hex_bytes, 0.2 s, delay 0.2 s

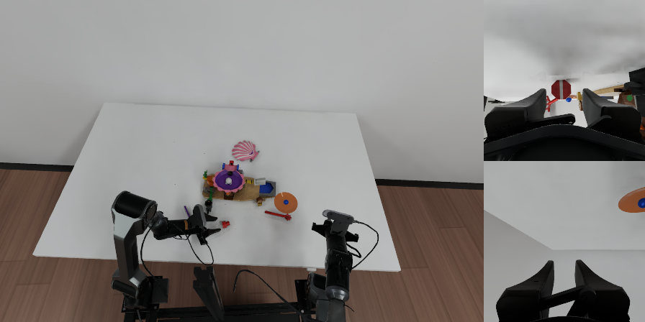R 343 877 360, 27 58 77, -95 5 29, 23. L -79 1022 399, 81 52 28, -31 -4 95, 41. Camera 1053, 2 82 57, 100 -3 0

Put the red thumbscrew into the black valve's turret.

800800800800800800C507F88047FF80080C80E935
